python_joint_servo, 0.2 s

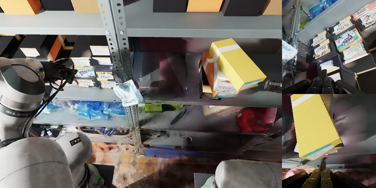R joints -2 -63 -32 -165 -1 130 -20, 340 -415 247, 52 29 -81, 1 -94 -33, 0. L joints 39 -70 -13 -170 -58 119 -92, 358 345 271, 66 -27 -70, 52 84 16, 0. Camera -93 11 806, 55 7 -83, 9 -100 -3
right.servo_j([-0.035, -1.097, -0.563, -2.875, -0.010, 2.261, -0.341])
right.gripper.move(0.000)
left.servo_j([0.678, -1.215, -0.232, -2.968, -1.005, 2.081, -1.599])
left.gripper.move(0.000)

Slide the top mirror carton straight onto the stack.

right.servo_j([-0.013, -1.059, -0.651, -2.853, 0.009, 2.269, -0.390])
left.servo_j([0.648, -1.276, -0.277, -2.965, -0.987, 2.003, -1.602])
